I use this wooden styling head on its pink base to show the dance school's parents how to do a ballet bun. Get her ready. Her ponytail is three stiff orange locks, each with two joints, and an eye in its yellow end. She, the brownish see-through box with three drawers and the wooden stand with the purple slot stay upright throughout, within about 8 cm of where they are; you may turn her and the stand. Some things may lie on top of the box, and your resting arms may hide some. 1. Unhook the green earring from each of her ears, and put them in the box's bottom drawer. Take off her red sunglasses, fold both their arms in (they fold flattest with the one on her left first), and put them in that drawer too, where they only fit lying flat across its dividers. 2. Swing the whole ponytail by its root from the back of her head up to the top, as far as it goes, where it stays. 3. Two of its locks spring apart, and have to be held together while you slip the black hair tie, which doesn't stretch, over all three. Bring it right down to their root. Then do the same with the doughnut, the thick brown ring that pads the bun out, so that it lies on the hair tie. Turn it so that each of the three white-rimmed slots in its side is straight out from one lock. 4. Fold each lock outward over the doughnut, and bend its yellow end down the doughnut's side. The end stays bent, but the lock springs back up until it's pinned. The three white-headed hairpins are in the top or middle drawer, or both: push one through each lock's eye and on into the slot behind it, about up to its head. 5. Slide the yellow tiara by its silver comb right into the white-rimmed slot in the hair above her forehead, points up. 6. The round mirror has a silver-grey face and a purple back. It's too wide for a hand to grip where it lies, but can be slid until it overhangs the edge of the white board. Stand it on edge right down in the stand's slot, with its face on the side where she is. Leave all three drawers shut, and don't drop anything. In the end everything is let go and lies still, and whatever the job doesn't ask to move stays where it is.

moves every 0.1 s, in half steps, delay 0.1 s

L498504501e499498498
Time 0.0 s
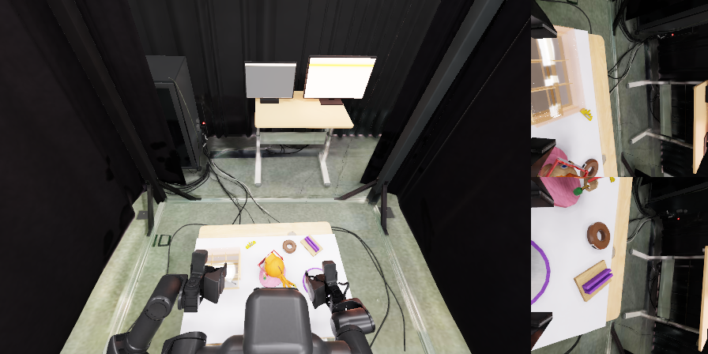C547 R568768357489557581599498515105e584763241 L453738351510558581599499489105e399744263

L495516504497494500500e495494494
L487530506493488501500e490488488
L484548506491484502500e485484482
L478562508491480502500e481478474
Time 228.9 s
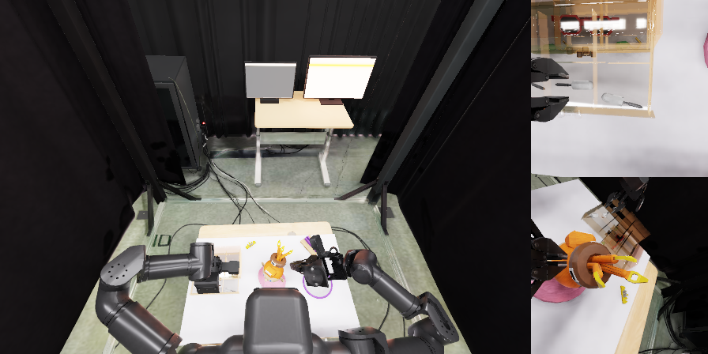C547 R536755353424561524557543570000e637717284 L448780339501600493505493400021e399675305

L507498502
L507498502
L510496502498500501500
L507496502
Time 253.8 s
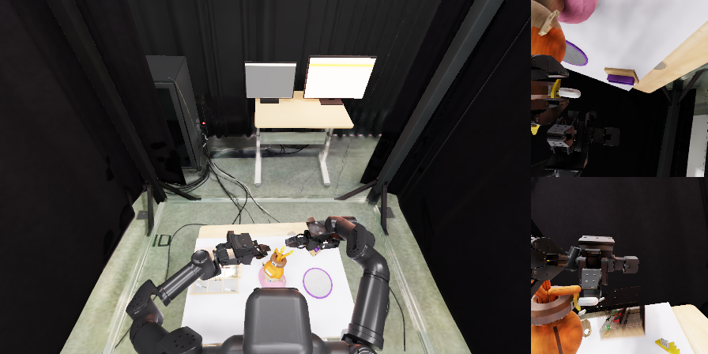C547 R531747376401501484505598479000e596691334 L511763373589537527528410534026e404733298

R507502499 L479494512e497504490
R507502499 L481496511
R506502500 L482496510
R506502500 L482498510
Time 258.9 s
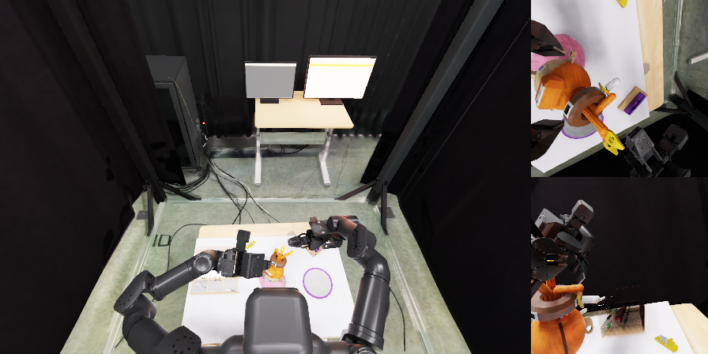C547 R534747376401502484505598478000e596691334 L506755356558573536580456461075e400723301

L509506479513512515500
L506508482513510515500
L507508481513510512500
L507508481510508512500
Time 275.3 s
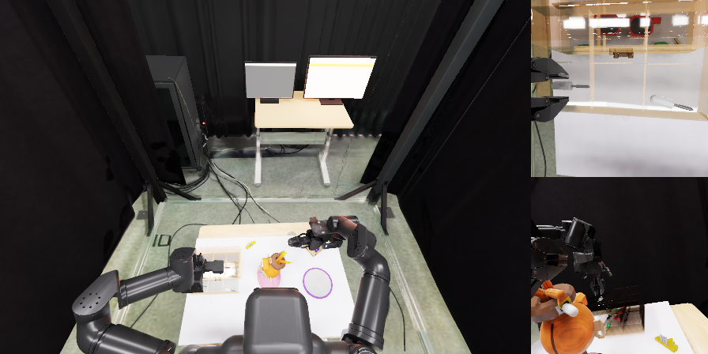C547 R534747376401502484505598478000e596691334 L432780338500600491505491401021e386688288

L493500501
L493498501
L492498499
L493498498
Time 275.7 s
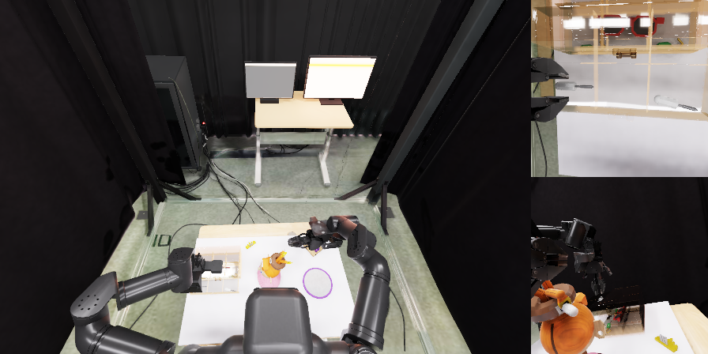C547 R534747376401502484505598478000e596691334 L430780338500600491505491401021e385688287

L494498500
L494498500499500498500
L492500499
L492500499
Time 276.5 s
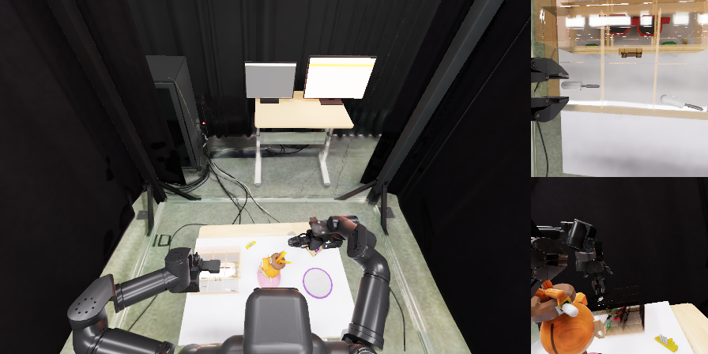C547 R534747376401502484505598478000e596691334 L428779338501600490506490401021e385689285

hold
hold
L499512498503500500500
L497524500506500500500
L499524496
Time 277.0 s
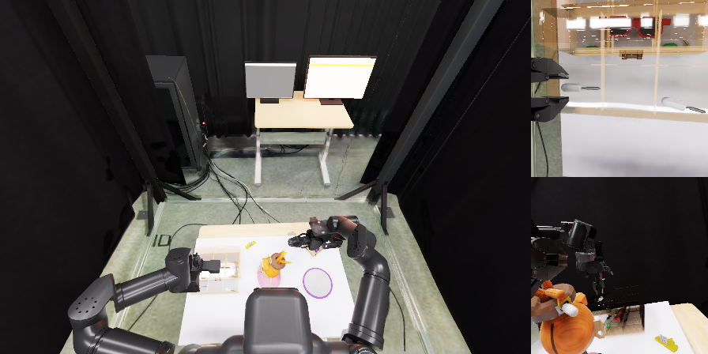C547 R534747376401502484505598478000e596691334 L428780339500600492505492400021e385689285

L500518497
L502518499
L502518499
L500518500
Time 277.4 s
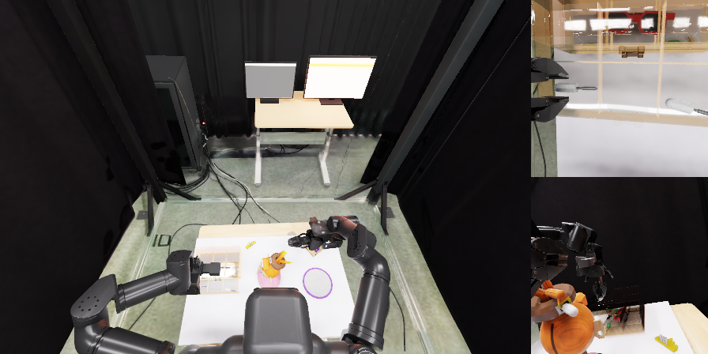C547 R534747376401502484505598478000e596691334 L428785338500600493506493400021e385690286

L501510502502500499480
L501504502502500499480
L503500500500500500488
L502500499500500500490
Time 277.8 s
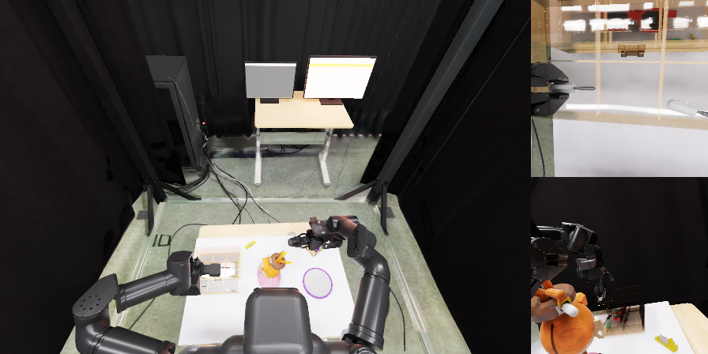C547 R534747376401502484505598478000e596691334 L428786338500600493505493400012e385691286

L500500500500500500490
L500500500500500500490
L501488502
L500476500
L500468503
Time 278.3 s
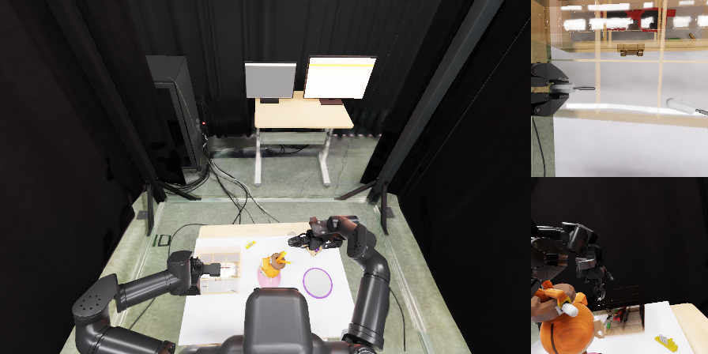C547 R534747376401502484505598478000e596691334 L428785338500600493505493400012e385690286

L498468501
L500470500
L500470500
L500470500
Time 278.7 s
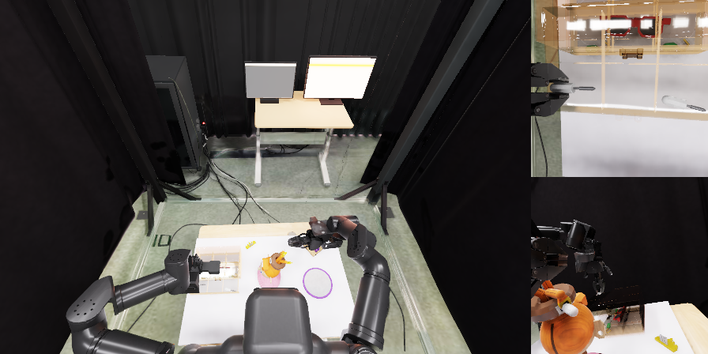C547 R534747376401502484505598478000e596691334 L428779338500600493505493400012e384689284

L498470501
L500470500
L500470500
L500482500
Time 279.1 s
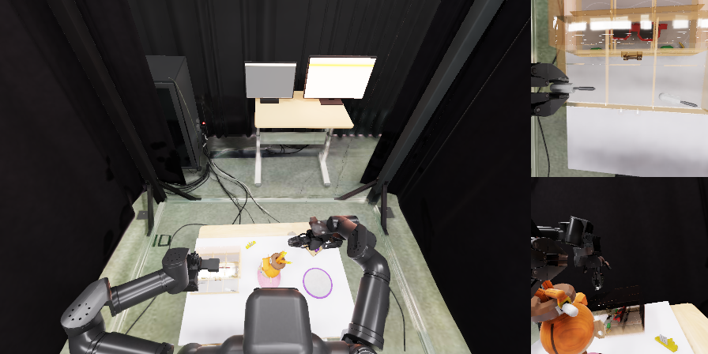C547 R534747376401502484505598478000e596691334 L428773338500600493505493400012e384688282

L498494501
hold
hold
L507500499508514501490
L516498500517526504490
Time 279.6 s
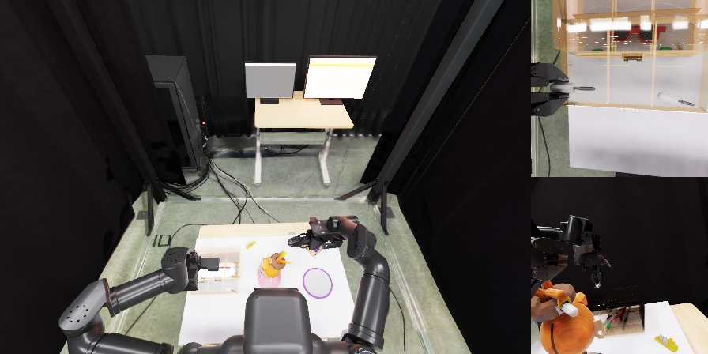C547 R534747376401502484505598478000e596691334 L428771339500600495504495400012e383688281

L522500495518532506490
L523500496519534505490
L522500495519532505490
L523500493518532506490
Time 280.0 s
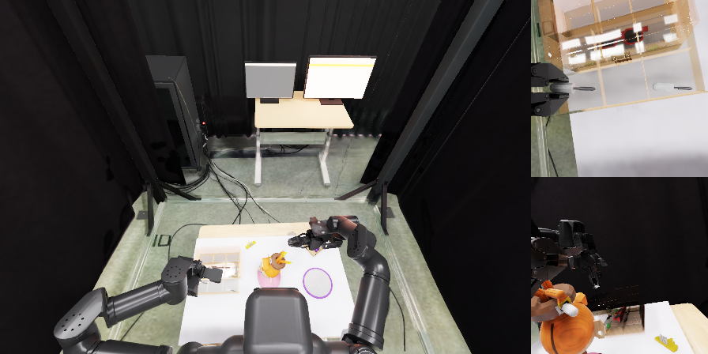C547 R534747376401502484505598478000e596691334 L432771340496599510481509402012e382691275

L523500493518532506490
L522500495517532504490
L522500495517532504490
L520500496519532505490
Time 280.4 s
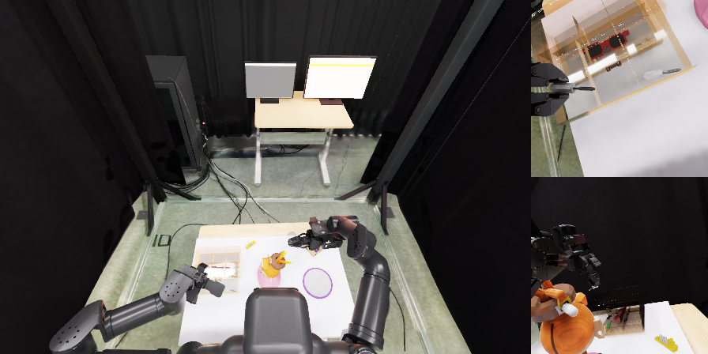C547 R534747376401502484505598478000e596691334 L436770340496597525459521411012e381697268

L522500495519532505490
L523502493518532506490
L523500496518532506490
L521500498519530505490
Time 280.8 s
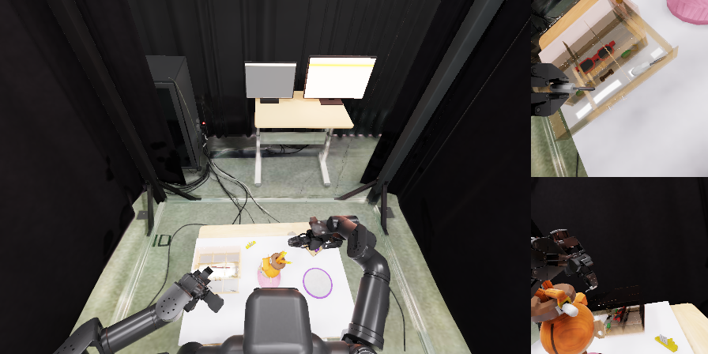C547 R534747376401502484505598478000e596691334 L440770339499592539438531428012e381704258

L520498499519530505490
L520498499518532506490
L518498500521532506490
L518498500521530506490
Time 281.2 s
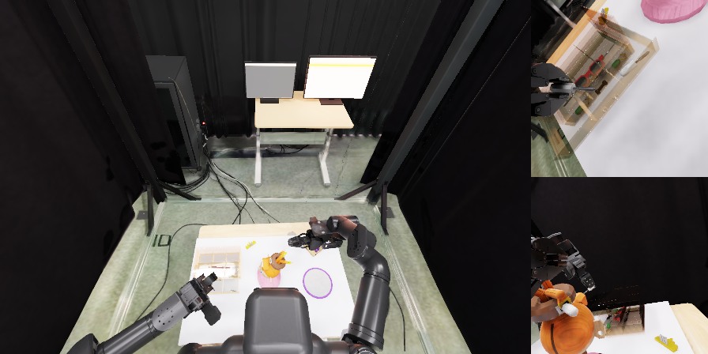C547 R534747376401502484505598478000e596691334 L445769339507585552422537449012e382709249

L519500497518530506490
L518498500518532506490
L516498500521530506490
L516498500521530506490
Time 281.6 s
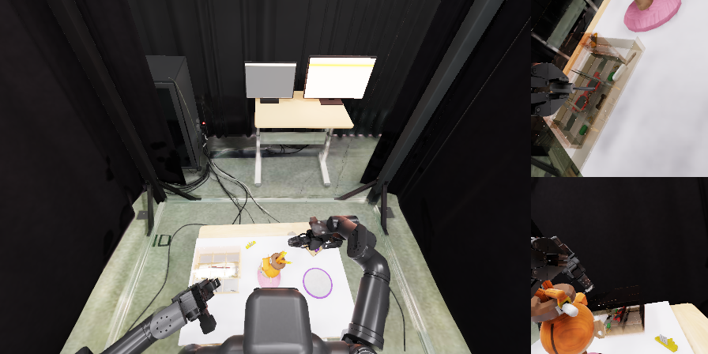C547 R534747376401502484505598478000e596691334 L449769339517577561412539475012e384711242

L519498497518530506490
L516498500519530507490
L516498500519530507490
L517500499518530506490
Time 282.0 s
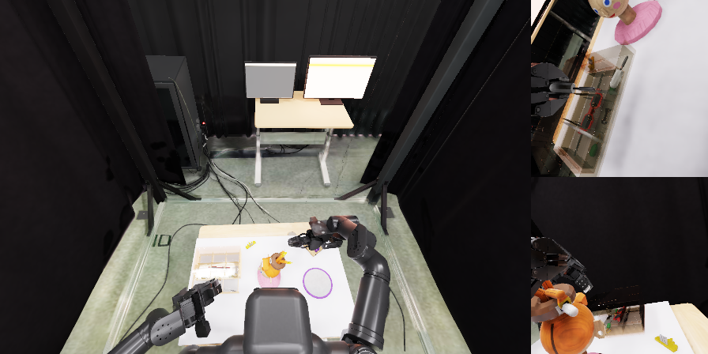C547 R534747376401502484505598478000e596691334 L454768339529569567407537501012e385711237

L517498499519532505490
L517500499521532506490
L516500500519530507490
L519500497518530506490
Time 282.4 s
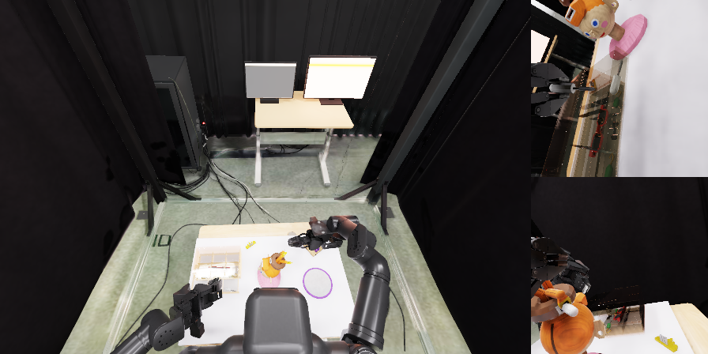C547 R534747376401502484505598478000e596691334 L458767339542559568409531529012e386711235

L519500497518530506490
L519500497519530507490
L519502497519532507490
L519502497518532506490
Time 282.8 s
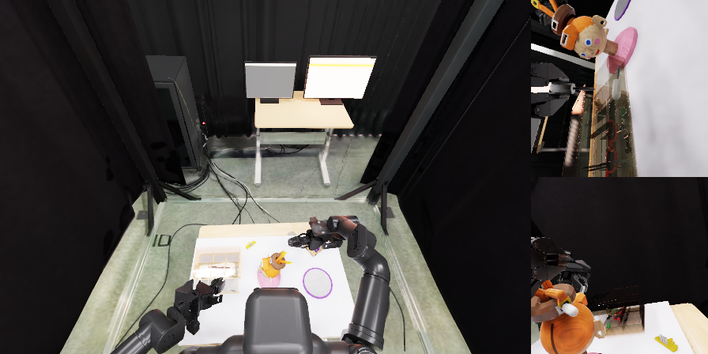C547 R534747376401502484505598478000e596691334 L462766339555552565418521553012e386710235

L510502499510516502490
L510502499510516502490
L516500497514524504490
L512502498511518504490
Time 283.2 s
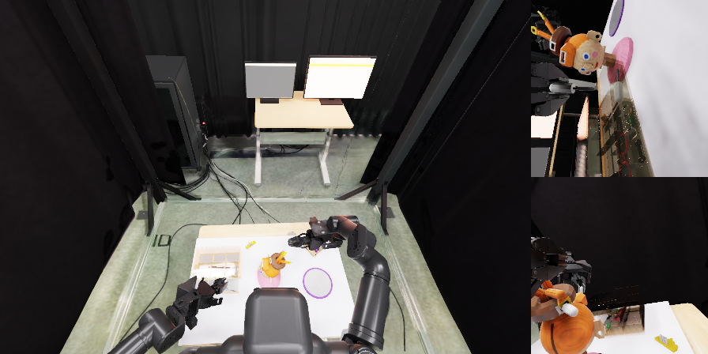C547 R534747376401502484505598478000e596691334 L465766339564547561427513567012e385709238

L512504498511518504490
L513504497514522504490
L509506498513520503490
L506510498507512502490
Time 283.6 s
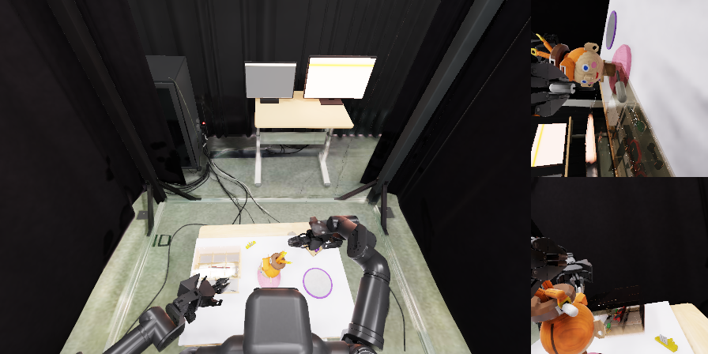C547 R534747376401502484505598478000e596691334 L468766338571543555438504578012e384708241

L503512497504506502490
L506508498503506500490
L506508498
L504504499501504502490
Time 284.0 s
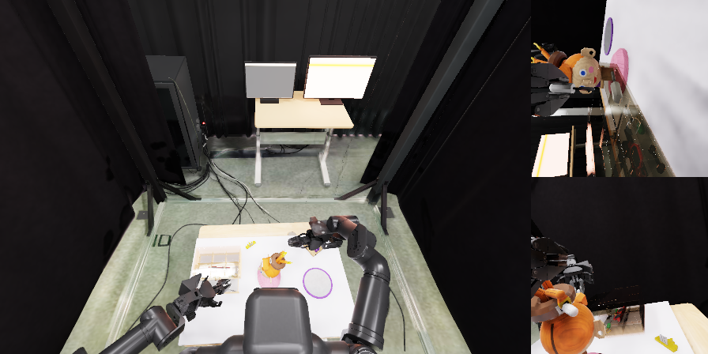C547 R534747376401502484505598478000e596691334 L469768338574542553442501581012e383707244

L502504499
L500504500
L499506498
L499508498
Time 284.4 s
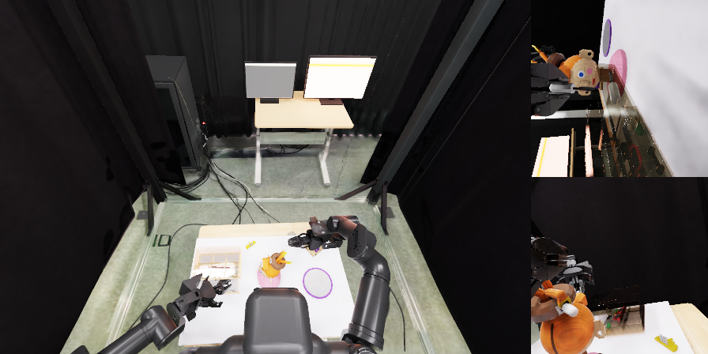C547 R534747376401502484505598478000e596691334 L469769338574542552443500582012e383707245

L500508497
L502508499
L502506499
L500506497
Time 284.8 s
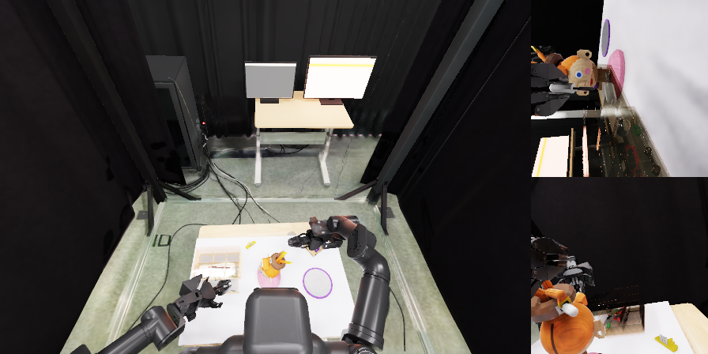C547 R534747376401502484505598478000e596691334 L469770337574542552443500582012e382707245

L499506498
L499508498
L500508500
L502504499
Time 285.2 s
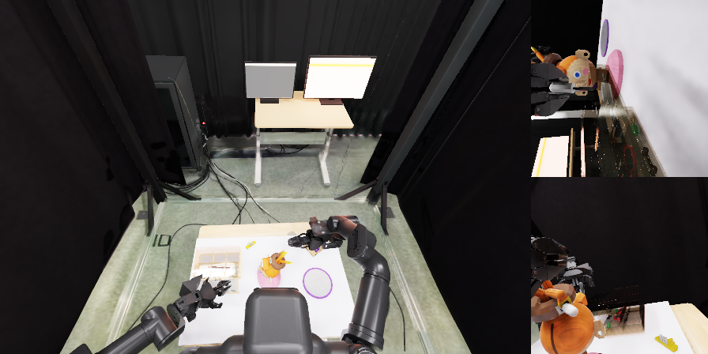C547 R534747376401502484505598478000e596691334 L469771337574542552443500582012e382707246

hold
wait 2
L500506497
L500510497
L500512497
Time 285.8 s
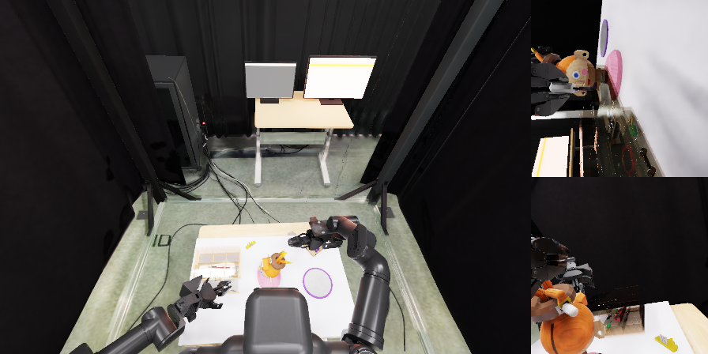C547 R534747376401502484505598478000e596691334 L469772337574542552443500582012e382707247

L500510497
L500510497
L500510497
L500506497
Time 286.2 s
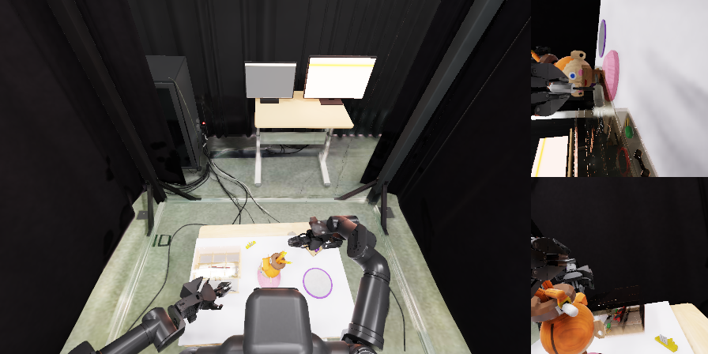C547 R534747376401502484505598478000e596691334 L469774336574542552443500582012e382707248

L499506498
L500506500
L500508500
L500506500
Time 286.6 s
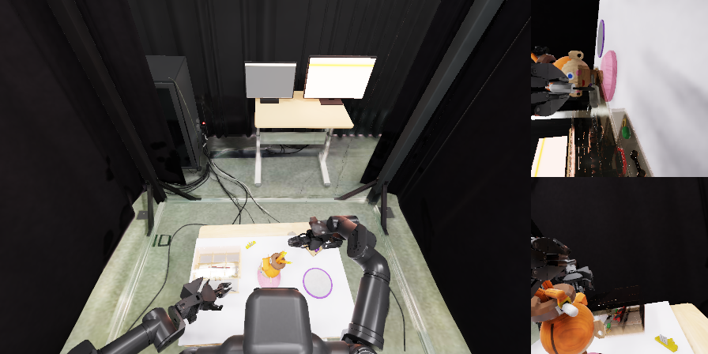C547 R534747376401502484505598478000e596691334 L469775336574542552443500582012e382706249

L501504502
L501502504
L500500506
L500500506
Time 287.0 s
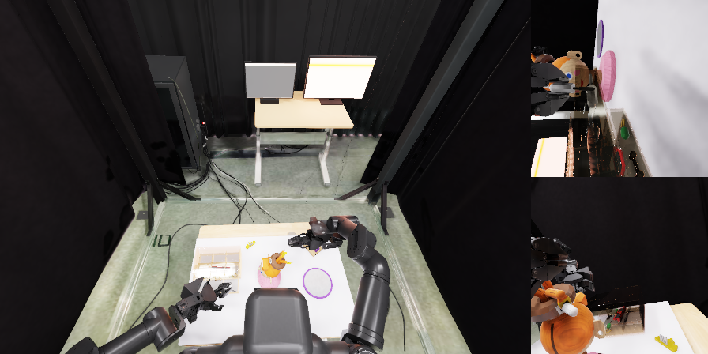C547 R534747376401502484505598478000e596691334 L469776337574542552443500582012e382706251

L501500507
L501500507
L501500507
L500500506
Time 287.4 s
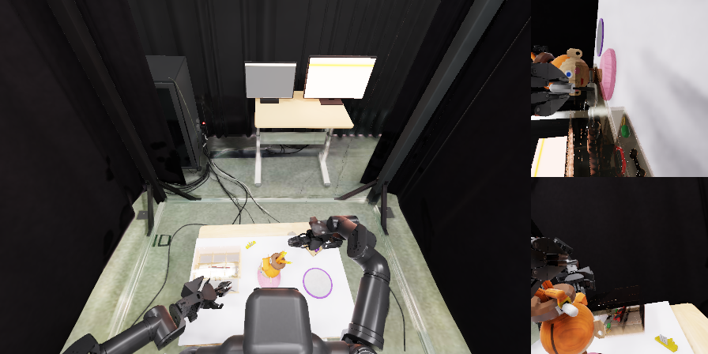C547 R534747376401502484505598478000e596691334 L469776338574542552443500582012e381706252

L501500504
hold
hold
hold
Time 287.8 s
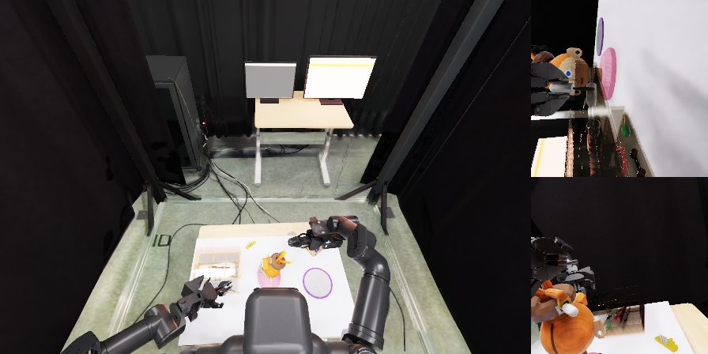C547 R534747376401502484505598478000e596691334 L469776338574543552443500582012e381705254

hold
L500500503
L502500506
L506500500
L510502494
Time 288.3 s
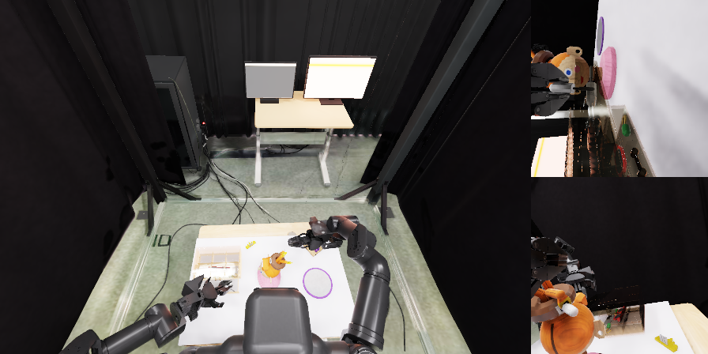C547 R534747376401502484505598478000e596691334 L470776339574542552443500582012e381705255

L509502492
L512500493
L512500495
L515500496
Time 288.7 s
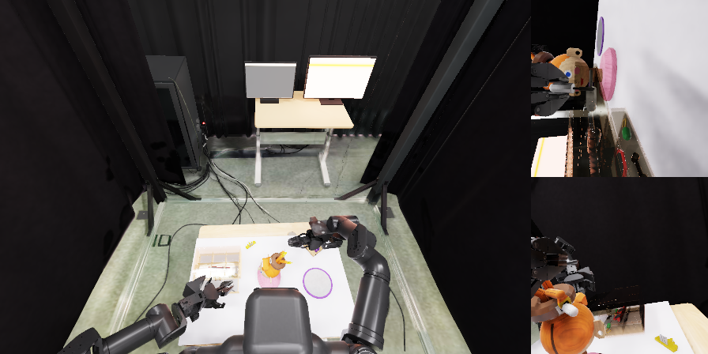C547 R534747376401502484505598478000e596691334 L471776338574542552443500582012e381705256

L510500497
L507500499
L505500503
L505502506
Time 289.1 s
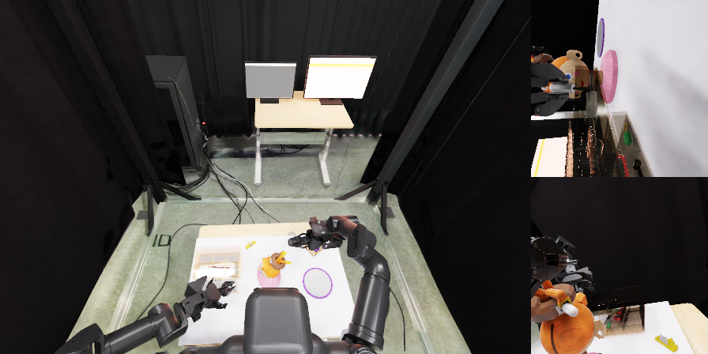C547 R534747376401502484505598478000e596691334 L473776338574542552443500582012e381704259

L504502505
L503500503
L501500504
L501500504
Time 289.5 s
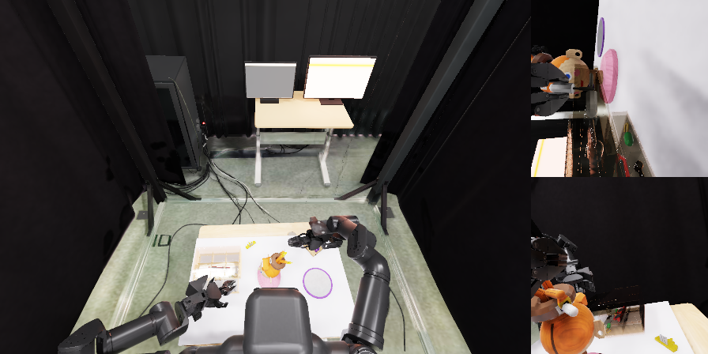C547 R534747376401502484505598478000e596691334 L474776339574542552443500582012e381703262

L502500506
L502500506
L502500506
L501502504
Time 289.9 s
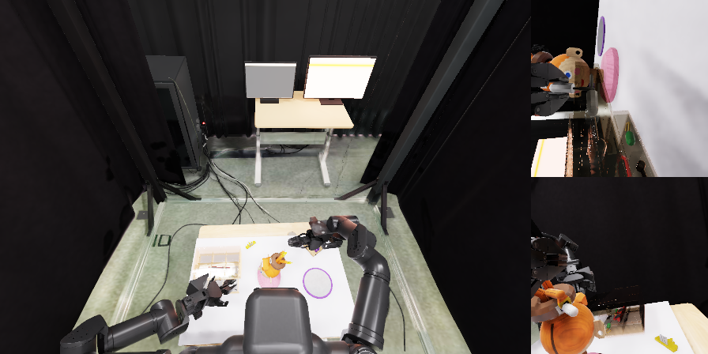C547 R534747376401502484505598478000e596691334 L474776340574542552443500582012e381702264

L501502504
L501502504
L501500504
L500500506
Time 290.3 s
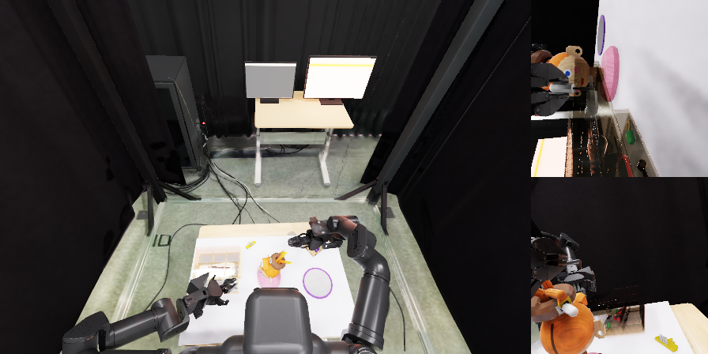C547 R534747376401502484505598478000e596691334 L474776341574542552443500582012e381701266

L500500506
hold
hold
hold
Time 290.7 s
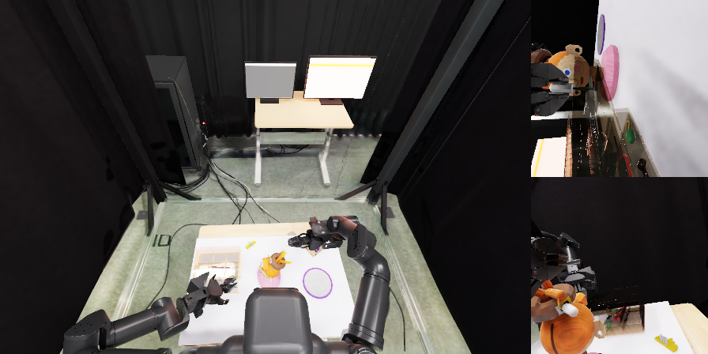C547 R534747376401502484505598478000e596691334 L474776342574542552443500582012e381701267

hold
L494500502
L488500502
L484500503
L485500504
L490500503
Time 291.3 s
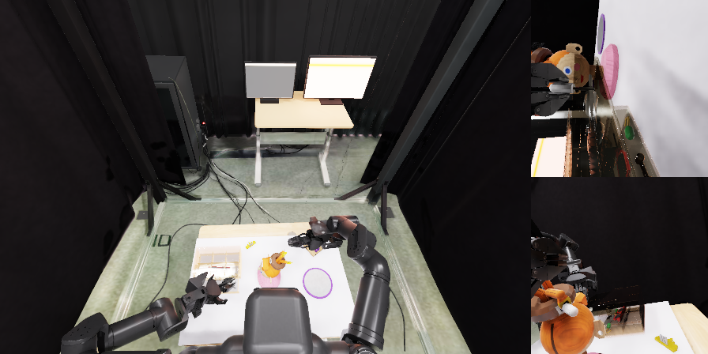C547 R534747376401502484505598478000e596691334 L472776342575542552443501582012e381702265

L499500498
L506500495
L510500494
L509500492
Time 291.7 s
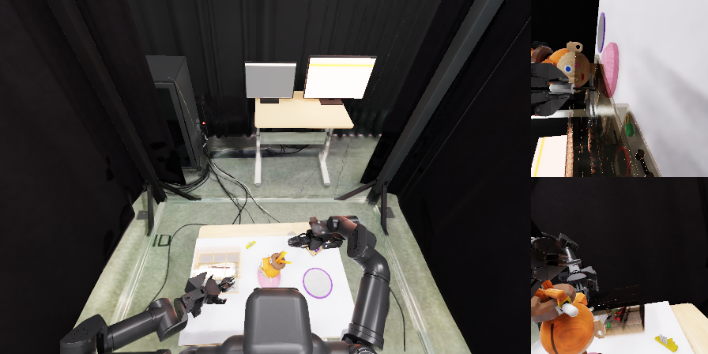C547 R534747376401502484505598478000e596691334 L472776342574542552442500582012e381702264

L509500492
L508502494
L508502494
L508502494
